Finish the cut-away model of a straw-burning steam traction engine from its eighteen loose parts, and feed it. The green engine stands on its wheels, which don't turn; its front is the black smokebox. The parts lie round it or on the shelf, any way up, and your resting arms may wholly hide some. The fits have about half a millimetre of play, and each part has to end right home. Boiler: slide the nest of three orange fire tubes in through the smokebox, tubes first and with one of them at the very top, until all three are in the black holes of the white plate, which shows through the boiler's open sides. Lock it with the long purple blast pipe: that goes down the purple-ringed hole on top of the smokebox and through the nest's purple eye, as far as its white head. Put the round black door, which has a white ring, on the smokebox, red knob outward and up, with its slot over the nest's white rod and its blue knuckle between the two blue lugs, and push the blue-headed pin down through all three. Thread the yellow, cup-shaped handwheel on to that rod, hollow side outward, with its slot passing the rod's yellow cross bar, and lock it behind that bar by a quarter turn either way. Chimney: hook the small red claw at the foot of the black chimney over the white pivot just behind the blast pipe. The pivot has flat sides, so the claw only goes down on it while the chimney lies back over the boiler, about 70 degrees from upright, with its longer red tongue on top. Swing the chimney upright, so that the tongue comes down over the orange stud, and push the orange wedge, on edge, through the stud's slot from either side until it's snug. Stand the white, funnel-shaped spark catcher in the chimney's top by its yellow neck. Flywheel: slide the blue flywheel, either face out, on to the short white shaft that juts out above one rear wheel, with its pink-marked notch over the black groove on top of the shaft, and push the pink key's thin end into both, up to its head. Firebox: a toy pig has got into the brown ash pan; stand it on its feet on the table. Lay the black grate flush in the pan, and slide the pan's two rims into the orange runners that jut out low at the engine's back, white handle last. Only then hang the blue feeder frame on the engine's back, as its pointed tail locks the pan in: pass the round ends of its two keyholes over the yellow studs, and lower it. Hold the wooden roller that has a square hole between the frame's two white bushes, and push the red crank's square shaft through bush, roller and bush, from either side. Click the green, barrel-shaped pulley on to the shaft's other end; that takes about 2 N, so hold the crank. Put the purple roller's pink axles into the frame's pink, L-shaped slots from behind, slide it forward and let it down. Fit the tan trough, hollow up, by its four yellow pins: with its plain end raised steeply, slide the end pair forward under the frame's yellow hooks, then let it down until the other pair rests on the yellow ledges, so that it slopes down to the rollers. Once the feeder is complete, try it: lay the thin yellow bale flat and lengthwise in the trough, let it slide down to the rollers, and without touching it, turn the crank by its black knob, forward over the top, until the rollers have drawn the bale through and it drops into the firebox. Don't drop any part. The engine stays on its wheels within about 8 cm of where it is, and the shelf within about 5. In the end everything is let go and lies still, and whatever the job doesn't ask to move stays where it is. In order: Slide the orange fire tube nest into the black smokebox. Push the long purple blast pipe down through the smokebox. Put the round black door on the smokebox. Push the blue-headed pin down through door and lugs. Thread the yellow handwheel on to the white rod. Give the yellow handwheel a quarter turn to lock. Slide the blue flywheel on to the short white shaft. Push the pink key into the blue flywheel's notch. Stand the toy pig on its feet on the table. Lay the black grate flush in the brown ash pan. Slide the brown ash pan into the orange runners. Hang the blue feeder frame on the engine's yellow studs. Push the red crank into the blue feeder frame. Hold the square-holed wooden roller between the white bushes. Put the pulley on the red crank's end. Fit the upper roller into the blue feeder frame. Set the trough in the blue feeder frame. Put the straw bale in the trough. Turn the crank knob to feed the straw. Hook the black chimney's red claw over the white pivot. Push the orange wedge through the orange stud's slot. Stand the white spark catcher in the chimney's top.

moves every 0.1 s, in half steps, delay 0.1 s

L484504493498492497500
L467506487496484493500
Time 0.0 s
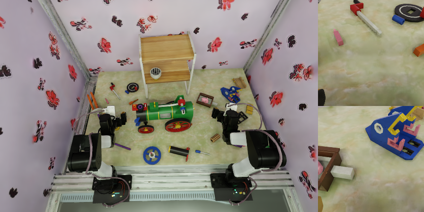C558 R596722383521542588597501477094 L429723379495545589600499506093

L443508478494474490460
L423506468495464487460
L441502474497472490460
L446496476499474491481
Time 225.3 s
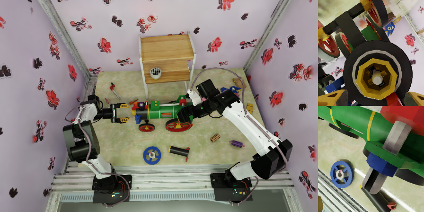C558 R530683351448584515578540548094 L457699366591534525499443582052

L501496502
hold
hold
hold
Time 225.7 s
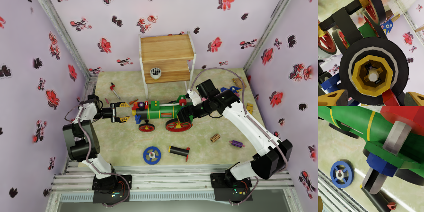C558 R530683351448584515578540548094 L457698367591533525498444582052

hold
R508512486498506489500
R515522470497510479500
R509532444495510473500
R505538423493510469500
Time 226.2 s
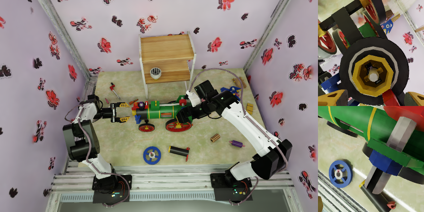C558 R529685348452587515580536548094 L457698367591533525498444583052

R508532428495510473500
R501534434494510474460
R494538439495512473460
R489540442494510474478
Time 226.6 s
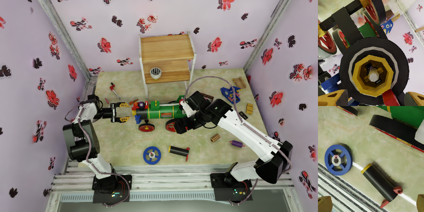C558 R525689336461591512582529548055 L457698367591533525498444583052

R480548447494510474500
R474554455493510472500
R469562460492508470500
R462564467492508470500
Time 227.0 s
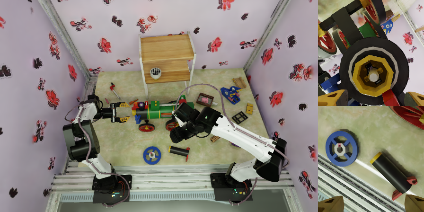C558 R518694326470595507584523549054 L457698367591533525498444583052

R457558474494508471500
R456544484497508476500
R448540487500508477500
R447540489500506477500
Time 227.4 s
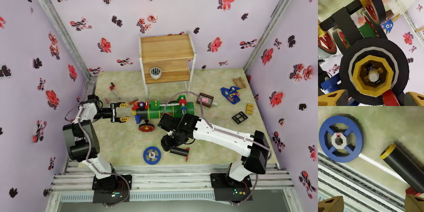C558 R509703321480598502586516548054 L457698367591533525498444583052

R454536492500506477500
R455542491498506473500
R458542492500506472500
R463540492500504472500
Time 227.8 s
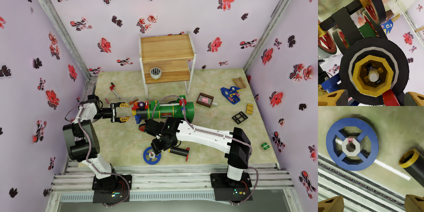C558 R498709319487599500587511548054 L457698367591533525498444583052

R471536494500502477500
R483530498502504480500
R485522502504504484500
R488520503504502484500
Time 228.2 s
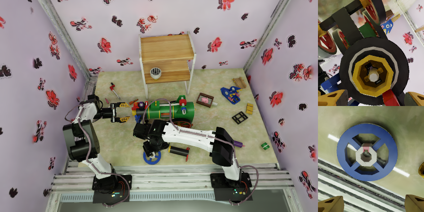C558 R490713318492600499587508548054 L457698367591533525498444583052

R491520501503502485500
R498520501503502485500
R503520501503502485500
R503518501503502485500
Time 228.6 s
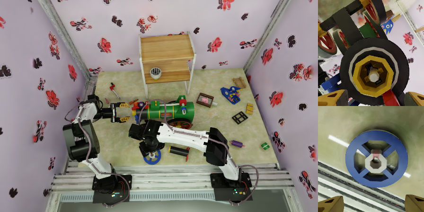C558 R486715318493600499587507548054 L457698367591533525498444583052

R500520500503502485500
R500520500503502485500
R507518500503502485500
R514516501504502486500
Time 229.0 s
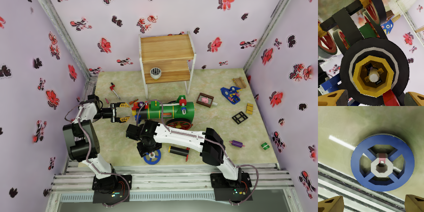C558 R484716318493600498587507548054 L457698367591533525498444583052

R519514501504502486500
R519514501504502486500
R519514501504502486500
R519514501504500486500
R516514500504500486500
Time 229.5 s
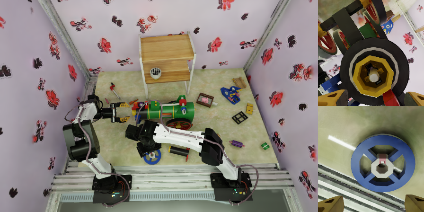C558 R484716318495600499588505548054 L457698367591533525498444583052

R512510500503500489500
R505506501501500495500
hold
R499494503
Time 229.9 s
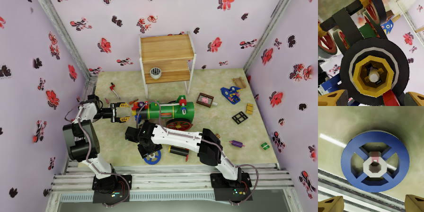C558 R486718317500600500588500548054 L457698367591533525498444583052

R497494502
R498496501
R498496501
hold
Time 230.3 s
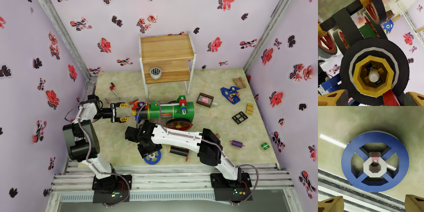C558 R486718318500600500588500548054 L457698367591533525498444583052

hold
R493512504502500503500
R485526506502500508500
R487546510504500507500
R493562511
R494550510
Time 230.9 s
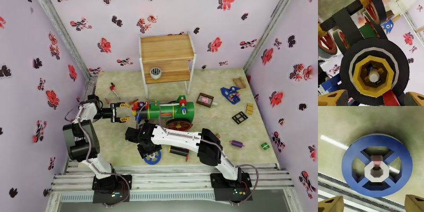C558 R486722318499600501588500548054 L457698367591533525498444583052

R493544509502502503500
R494540506
R500546504500500500500
R505548504
